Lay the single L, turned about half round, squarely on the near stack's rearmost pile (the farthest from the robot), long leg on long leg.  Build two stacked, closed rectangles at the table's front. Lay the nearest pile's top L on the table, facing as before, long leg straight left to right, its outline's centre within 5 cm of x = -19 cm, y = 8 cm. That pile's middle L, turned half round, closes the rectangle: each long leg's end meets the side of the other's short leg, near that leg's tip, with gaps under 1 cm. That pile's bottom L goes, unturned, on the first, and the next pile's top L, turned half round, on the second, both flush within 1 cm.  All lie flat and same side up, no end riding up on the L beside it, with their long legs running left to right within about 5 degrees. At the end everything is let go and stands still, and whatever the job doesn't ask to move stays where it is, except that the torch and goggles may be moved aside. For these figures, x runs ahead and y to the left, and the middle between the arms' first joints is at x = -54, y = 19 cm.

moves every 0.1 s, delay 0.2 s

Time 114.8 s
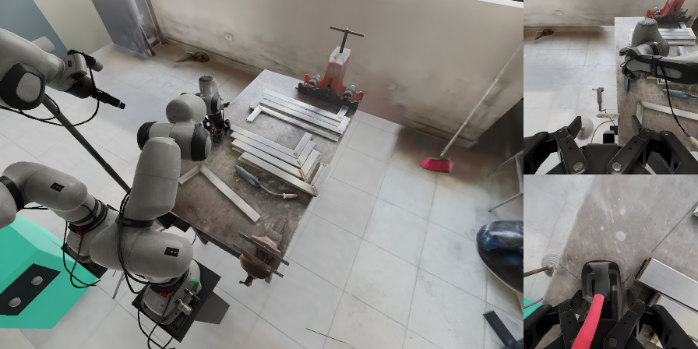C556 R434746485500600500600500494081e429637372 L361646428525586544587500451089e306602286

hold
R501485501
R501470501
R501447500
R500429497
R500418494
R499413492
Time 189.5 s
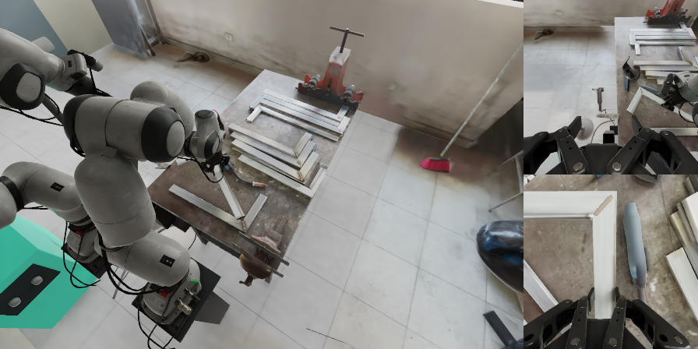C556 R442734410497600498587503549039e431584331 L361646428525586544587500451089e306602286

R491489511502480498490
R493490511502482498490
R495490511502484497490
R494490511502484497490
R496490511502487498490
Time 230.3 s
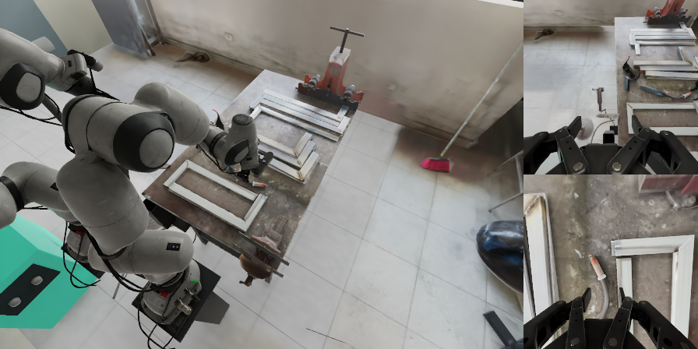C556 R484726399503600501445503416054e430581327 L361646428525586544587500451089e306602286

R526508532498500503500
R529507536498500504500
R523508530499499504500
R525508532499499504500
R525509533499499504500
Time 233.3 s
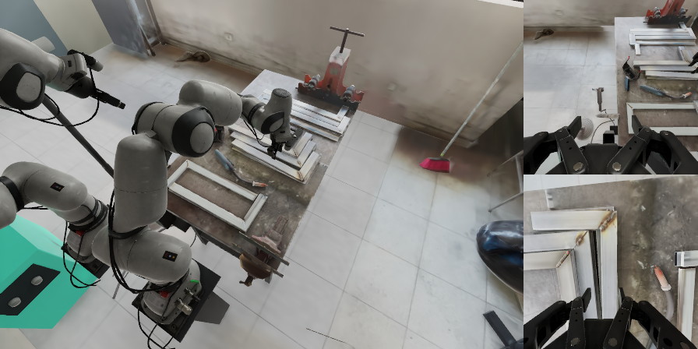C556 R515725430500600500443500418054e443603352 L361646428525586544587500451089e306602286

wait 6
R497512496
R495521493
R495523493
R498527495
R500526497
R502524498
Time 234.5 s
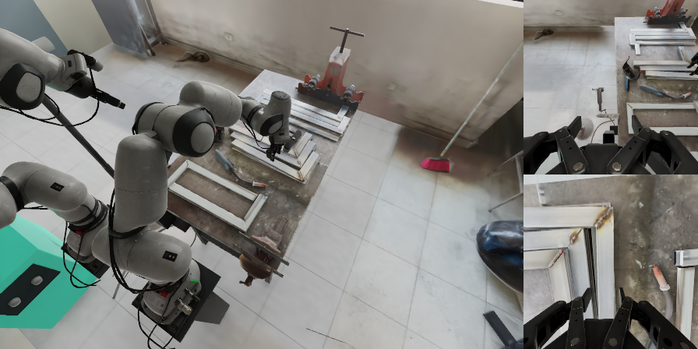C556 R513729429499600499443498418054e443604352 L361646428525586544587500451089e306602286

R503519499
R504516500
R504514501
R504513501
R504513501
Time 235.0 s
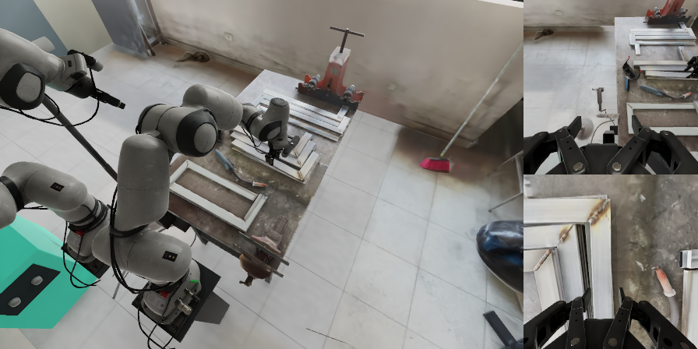C556 R512735428499600498443498418054e444606354 L361646428525586544587500451089e306602286

R504511501
R504512501
R504512501
R504510501
R504508502
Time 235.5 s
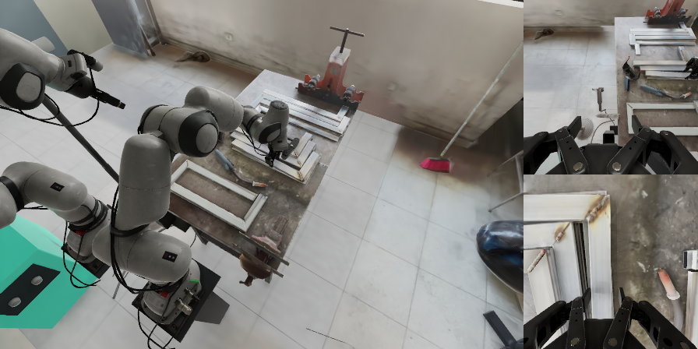C556 R512739428499600498443498418054e444608355 L361646428525586544587500451089e306602286

R505506502
R505505502
R505505502
R505505502
R503504501
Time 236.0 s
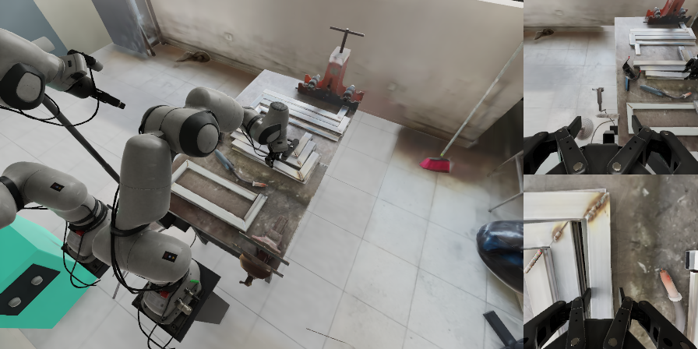C556 R512739428499600499443498418054e445608355 L361646428525586544587500451089e306602286

R502503500
hold
hold
hold
hold
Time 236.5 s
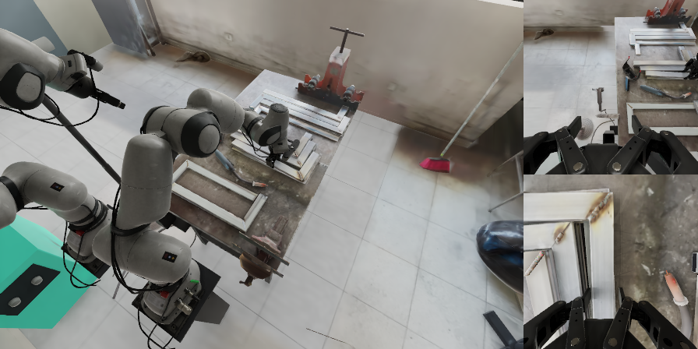C556 R513741428500600500443500418054e445609355 L361646428525586544587500451089e306602286

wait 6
R499499499500499500475
R499499499500499500475
R499499499500499500478
R498499499500500500488
R498499499500500500491
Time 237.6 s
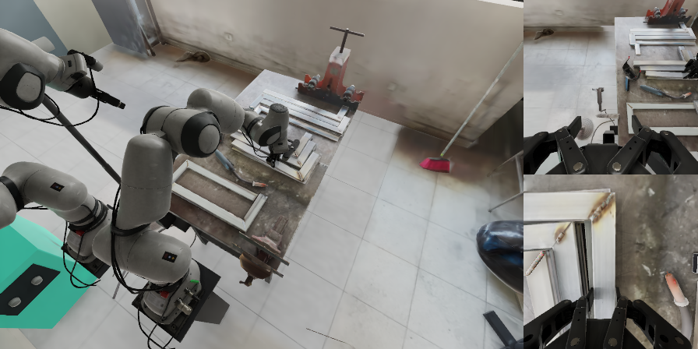C556 R513741428500600500443500417041e445609355 L361646428525586544587500451089e306602286

R498499499500500500490
R498499499500500500490
R498499499
hold
hold
hold
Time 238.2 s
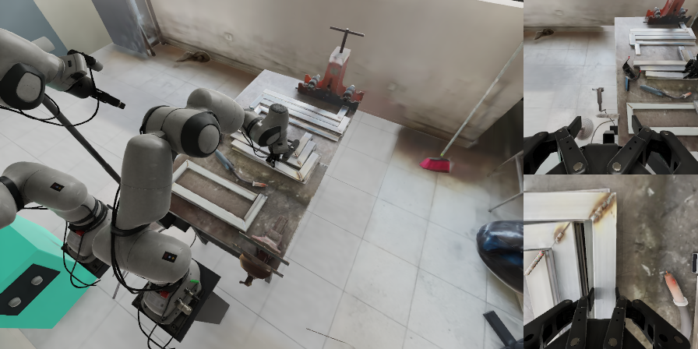C556 R513741428500600500444500417039e445609355 L361646428525586544587500451089e306602286

R501494500
R501488499
R501476495500497500490
R501465492500495500490
R495464487499487500490
R490467481499480500490
R484473477498475500490
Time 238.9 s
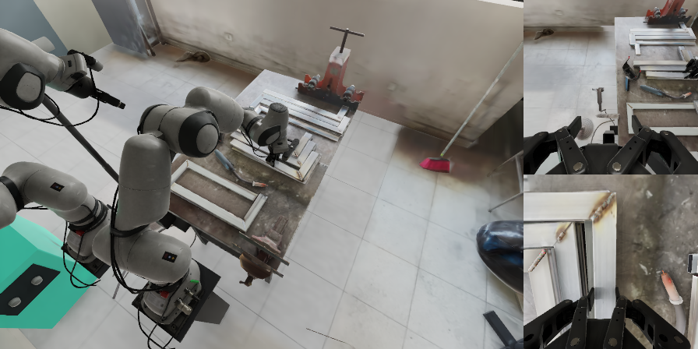C556 R512737427500600501447501415039e444605353 L361646428525586544587500451089e306602286

R480479476498473500490
R479482477499472499490
R480483479500471499490
R482483481501471498490
R483482482501471498490
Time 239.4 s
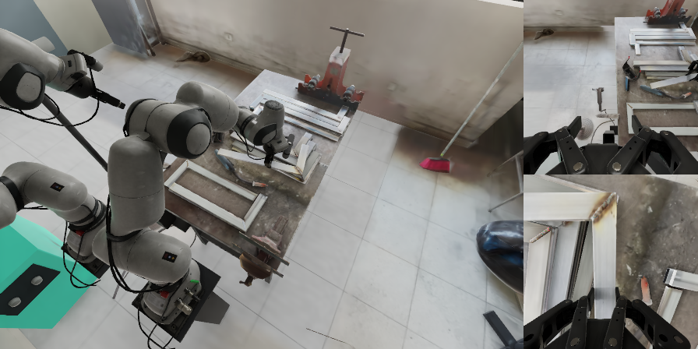C556 R506732420498600499474499403039e442598347 L361646428525586544587500451089e306602286

R485483484501472498490
R485483485501472498490
R486484487501472499490
R486485488501471499490
R487487490501471498490
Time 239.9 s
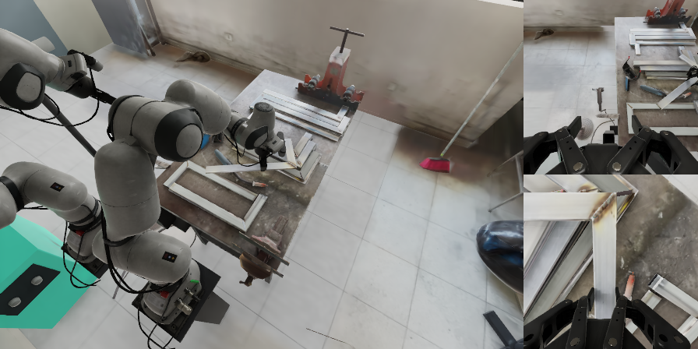C556 R496729414498600499511499401039e439591340 L361646428525586544587500451089e306602286

R487488492502472498490
R487489494502472498490
R487490495502472498490
R487490496501472498490
R488491498501472498490
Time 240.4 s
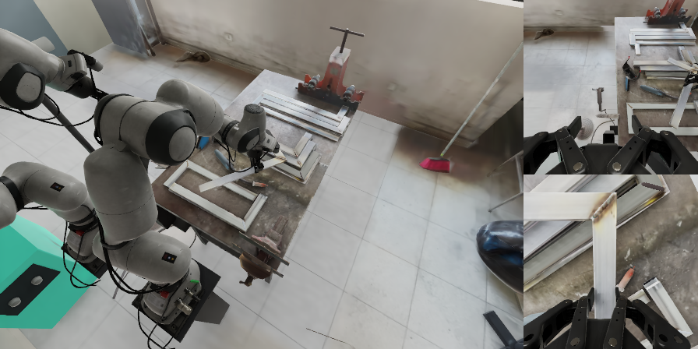C556 R486728410498600499549500413039e437587335 L361646428525586544587500451089e306602286

R488491499501472498490
R488492500502472498490
R488492500502472498490
R488492500502472498490
R488492500501472498490
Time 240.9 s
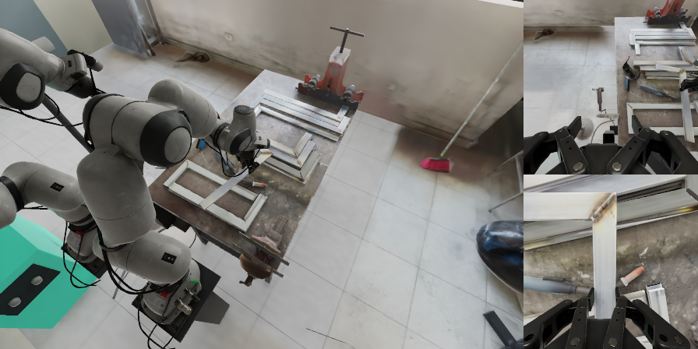C556 R477728409498600499577501436039e435585332 L361646428525586544587500451089e306602286

R489492501501472498490
R489492502502472498490
R489492503502472498490
R488493503502472498490
R488492504502472498490
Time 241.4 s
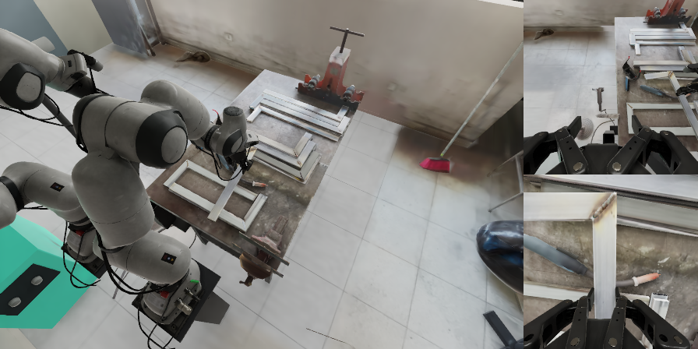C556 R469729408498600498594501465039e434583330 L361646428525586544587500451089e306602286

R487492505502472498490
R487492507502472498490
R487492508502472498490
R487492509502472498490
R487492510502472499490
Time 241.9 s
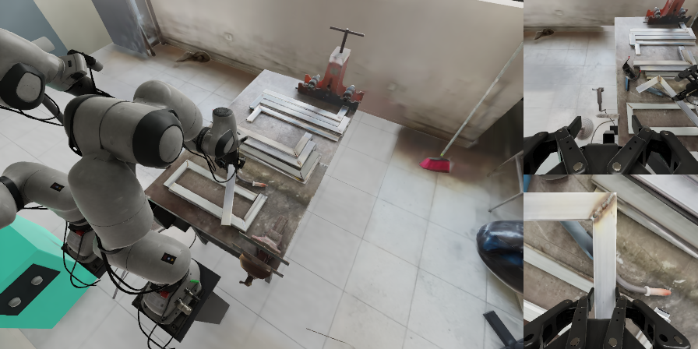C556 R459729408498600499600502505039e432582329 L361646428525586544587500451089e306602286

R486493512502472499490
R485493513502473498490
R485493515502473498490
R484493516502472498490
R483493518502472498490
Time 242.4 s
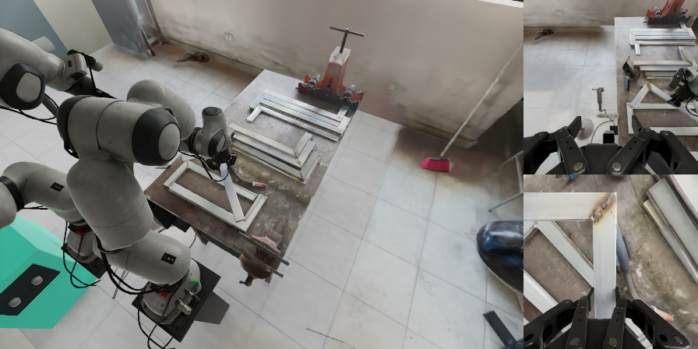C556 R449730410498600498592502540039e430582328 L361646428525586544587500451089e306602286

R482493521502472498490
R482493523502473498490
R489494521502481499490
R491494523502483499490
R494494524502485499490
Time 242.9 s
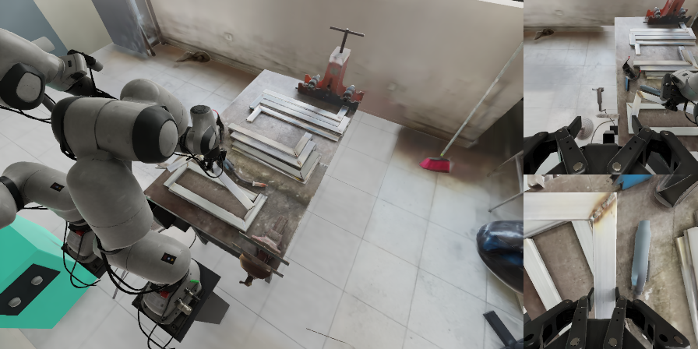C556 R439729412499600499572502569039e428582329 L361646428525586544587500451089e306602286

R494495525501485498490
R495496525501487498490
R496497524501490499490
R498498523500492499490
R500499523500492499490
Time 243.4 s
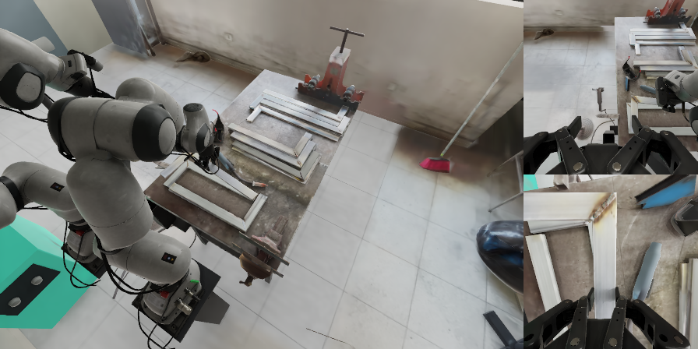C556 R434728414499600500559501581039e427582329 L361646428525586544587500451089e306602286

R500499523500493499490
R499499522500493499490
R500499521500494499490
R502498519500496499490
R505498518
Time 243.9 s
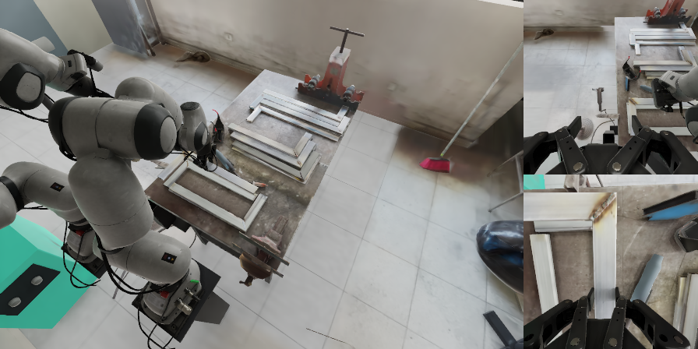C556 R431729417499600500551500586039e427582330 L361646428525586544587500451089e306602286

R506498517
R507498517
R507498517
R506498515
R506499512
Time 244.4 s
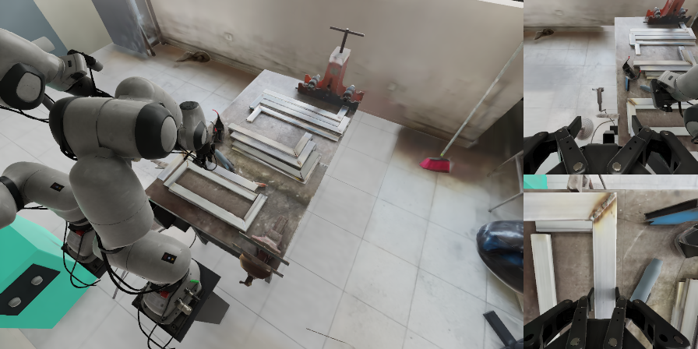C556 R431728418499600500549500587039e427583331 L361646428525586544587500451089e306602286

R505499507
R503500503
hold
R499499498
R498499498
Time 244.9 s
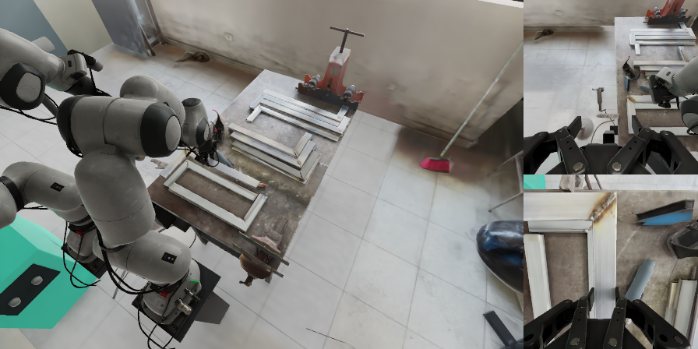C556 R433728422500600500549500587039e428584333 L361646428525586544587500451089e306602286

R498498498
R499498498
R500498498
R501498498
R501498498
R501498498
